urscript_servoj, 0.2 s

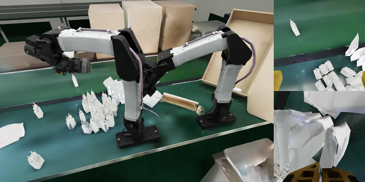R joints 69 99 72 -39 14 116, 176 155 120, 35 29 -89, -67 -58 -46, 0. L joints 60 90 88 -69 45 63, 265 442 263, 72 -14 -68, -18 -98 1, 94. Camera -361 305 613, 74 -19 -65, -24 -97 0
servoj([1.2109, 1.7249, 1.2529, -0.6824, 0.2404, 2.0241]) # right
rq_move(255) # right
servoj([1.0525, 1.5775, 1.5320, -1.1971, 0.7809, 1.0918]) # left
rq_move(0) # left

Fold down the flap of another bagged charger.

servoj([1.2219, 1.7155, 1.2067, -0.6590, 0.2418, 2.0468]) # right
